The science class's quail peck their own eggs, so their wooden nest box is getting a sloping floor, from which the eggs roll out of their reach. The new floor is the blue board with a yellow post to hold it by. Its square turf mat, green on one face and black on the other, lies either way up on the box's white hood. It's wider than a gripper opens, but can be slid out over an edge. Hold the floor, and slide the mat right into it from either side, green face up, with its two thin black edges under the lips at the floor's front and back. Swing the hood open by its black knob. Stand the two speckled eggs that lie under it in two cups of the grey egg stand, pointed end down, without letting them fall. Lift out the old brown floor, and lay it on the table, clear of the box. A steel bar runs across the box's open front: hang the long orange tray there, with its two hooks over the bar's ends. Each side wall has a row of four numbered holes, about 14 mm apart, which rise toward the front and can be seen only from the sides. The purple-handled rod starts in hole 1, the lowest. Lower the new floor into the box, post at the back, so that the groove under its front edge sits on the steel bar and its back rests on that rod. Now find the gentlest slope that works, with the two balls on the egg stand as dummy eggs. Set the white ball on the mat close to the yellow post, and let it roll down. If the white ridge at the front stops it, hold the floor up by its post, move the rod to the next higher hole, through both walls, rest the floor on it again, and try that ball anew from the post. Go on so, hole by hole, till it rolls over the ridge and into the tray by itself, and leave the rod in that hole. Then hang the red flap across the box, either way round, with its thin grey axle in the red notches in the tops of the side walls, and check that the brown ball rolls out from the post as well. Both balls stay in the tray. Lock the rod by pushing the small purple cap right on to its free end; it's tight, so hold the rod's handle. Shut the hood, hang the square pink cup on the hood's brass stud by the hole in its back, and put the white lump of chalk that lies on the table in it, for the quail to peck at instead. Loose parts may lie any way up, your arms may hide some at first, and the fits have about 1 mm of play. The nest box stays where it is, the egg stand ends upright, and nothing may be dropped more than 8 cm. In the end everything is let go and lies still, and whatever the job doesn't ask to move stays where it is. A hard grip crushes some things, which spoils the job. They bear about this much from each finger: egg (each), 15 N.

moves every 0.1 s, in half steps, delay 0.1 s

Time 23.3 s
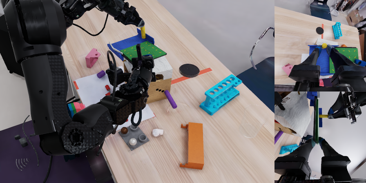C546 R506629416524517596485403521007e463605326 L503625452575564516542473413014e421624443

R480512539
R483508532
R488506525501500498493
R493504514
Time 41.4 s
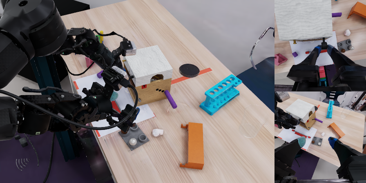C546 R493634374553559560575500434069e424578317 L489656419554583511523498403017e412624429

L500500500500500500494
L500500500500500500504
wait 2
L512464503503500493500
L521428507505500485500
L540404510505500476500
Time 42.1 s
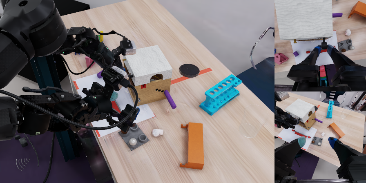C546 R493634374553559560575500434069e424578317 L489653420554583512523500403017e413624429

L551400513504500473500
L564406519504502473500
L572410520504502473500
L579420526506500474500
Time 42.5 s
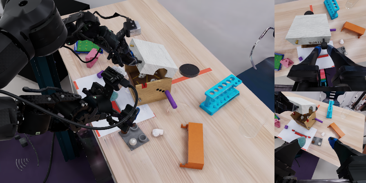C546 R493634374553559560575500434069e424578317 L498638422565575514522499402017e419624430

L582430527505500476500
L580448526506500478500
L576462527505500480500
L557474520504500486500e544488534
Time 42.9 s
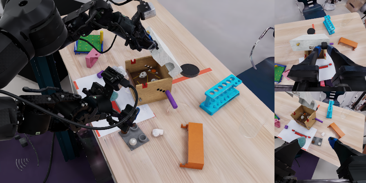C546 R493634374553559560575500434069e424578317 L513626427576563516522499402017e431622432

L556486522503498488500e541486535
L565488526506500487500
L556492522505500489500
L546498519504500491500
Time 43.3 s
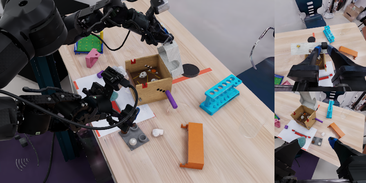C546 R493634374553559560575500434069e424578317 L525623431581555517522499402016e438620437

L541502517503500493500e523488522
L534504516503500495500e521488525
L528504515503500495500
L519504511
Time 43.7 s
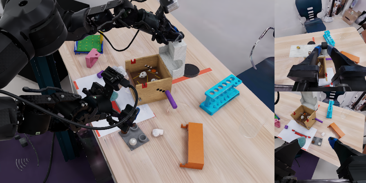C546 R493634374553559560575500434069e424578317 L533623433584551517521499402017e442618440

L515504509504498497500
L514506509
L514506509501498498500e508494515
L514506509e509492518
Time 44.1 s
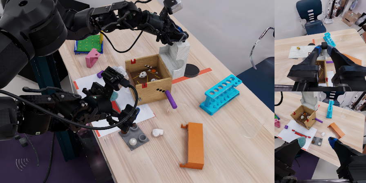C546 R493634374553559560575500434069e424578317 L536624434586548518521499402016e444617440

L513504510504500497500
L511504510
L506504507
L502502505
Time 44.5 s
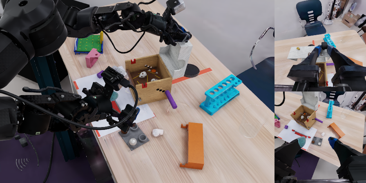C546 R493634374553559560575500434069e424578317 L538624435586547518521499402016e445616442

L500502504500500500523
L500502504500498500523
L498502504500498500515
hold
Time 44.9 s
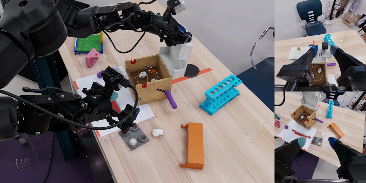C546 R493634374553559560575500434069e424578317 L539625436586547519522499402038e445616442

hold
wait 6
L474484494500502500500
L448472489
L447474486499504502500
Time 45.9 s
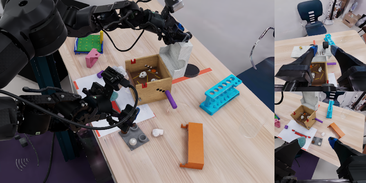C546 R493634374553559560575500434069e424578317 L536622436586547519522499402039e444616443

L454500490500512513494
L456514495501518522494
L461540499501518522493
L468558503500516518500
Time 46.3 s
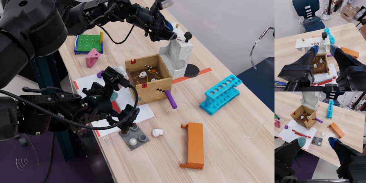C546 R493634374553559560575500434069e424578317 L527622434583555511513501401033e440618447

L471564504500512518500
L471566504500510518500
L471572502500512518500
L470576504500512518500
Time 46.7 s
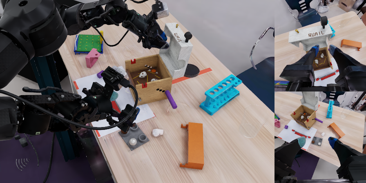C546 R493634374553559560575500434069e424578317 L522632433578563503504501400030e436619450

L469578505500512520500
L468580503500514520500
L470576504502512519500
L470576504502512519500
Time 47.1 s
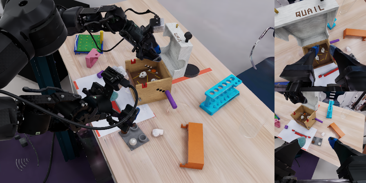C546 R493634374553559560575500434069e424578317 L517646433570571496494501400030e431620452

L471570502500512518500
L472564503499510517500
L478550501500508513500
L485542500502506510500
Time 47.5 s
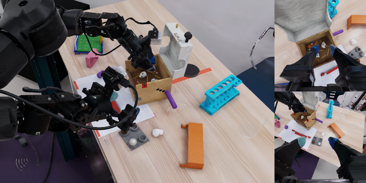C546 R493634374553559560575500434069e424578317 L513657434562578492487500401030e429620453

L490536498501504507500
L492532498498504508500
L493526497497504505500e506496507
L497520496498504504500
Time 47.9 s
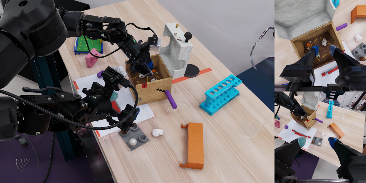C546 R493634374553559560575500434069e424578317 L511663433559580490484499401030e429620453

L497518501
L500518504503502504500
L497520501
L498512499
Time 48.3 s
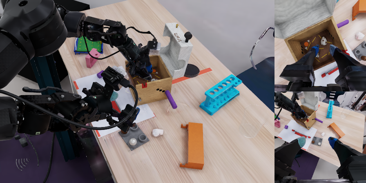C546 R493634374553559560575500434069e424578317 L511667434557582489483499402030e429620453

L499506497
L499504497
L499504497
L499502497
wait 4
